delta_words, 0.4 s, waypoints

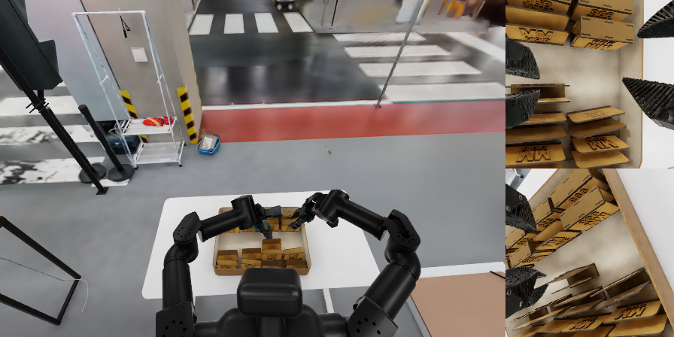R 183 1053 629, -46 88 13, -38 -6 -92, 49. L 84 1128 601, 40 92 1, 2 0 -100, 14. Camera 1249, -1 72 69, 100 1 0

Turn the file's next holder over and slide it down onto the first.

R right 11 up 8 near 6 tipnear 1 cw 5 tipleft 6 open 1 L right 9 down 4 near 2 ccw 1 close 1
